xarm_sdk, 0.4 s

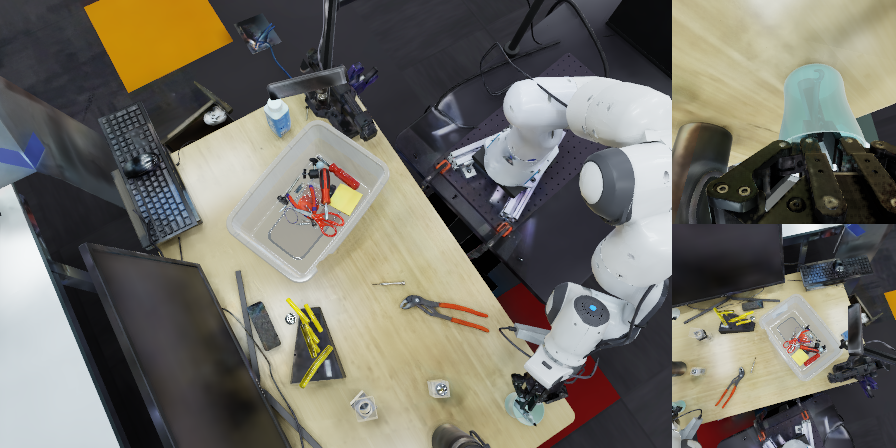R 436 473 71, 48 37 -80, -60 80 1, 14. Camera 719 84 1252, -18 -22 -96, -77 64 0
arm.set_servo_cartesian([435.6, 472.7, 71.1, 179.5, 37.3, -143.4])
arm.set_gripper_position(137)

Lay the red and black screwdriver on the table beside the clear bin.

arm.set_servo_cartesian([432.1, 469.2, 84.8, 179.3, 36.8, -143.4])
arm.set_gripper_position(134)
